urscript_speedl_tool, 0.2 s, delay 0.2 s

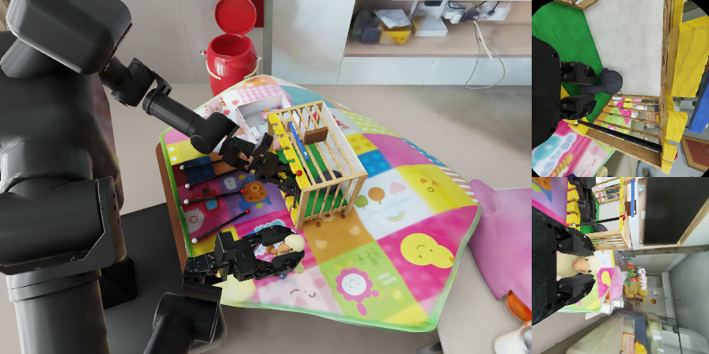R 74 744 305, 92 15 35, 36 0 -93, 40. L 127 843 540, 90 35 -25, -27 -1 -96, 23. Camera 915, 0 83 56, 100 0 0

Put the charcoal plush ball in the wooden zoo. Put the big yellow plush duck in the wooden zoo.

speedl(in_tool([0.000, 0.000, 0.000, 0.00, 0.00, 0.00]), a=5) # right
rq_move(255) # right
speedl(in_tool([0.004, -0.001, 0.001, 0.01, -0.02, 0.00]), a=5) # left
rq_move(144) # left
